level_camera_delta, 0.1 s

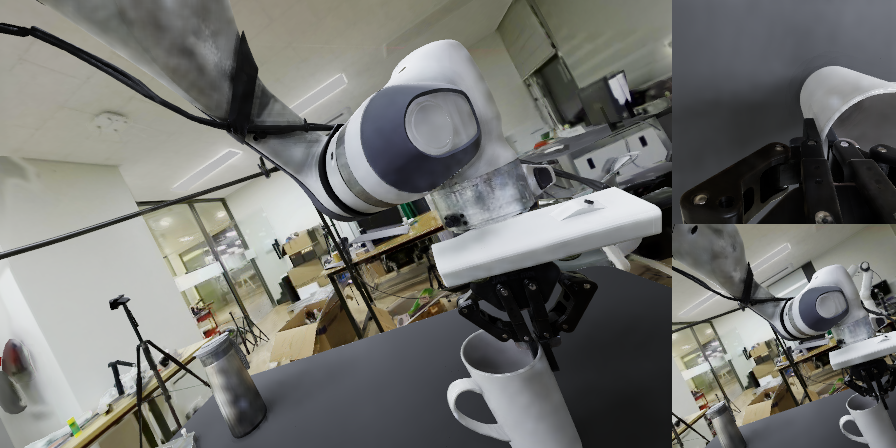R 141 234 276, -4 100 4, -92 -6 39, 7. Camera 375, 0 0 100, 90 44 0

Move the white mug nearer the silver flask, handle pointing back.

R494487493497500501494
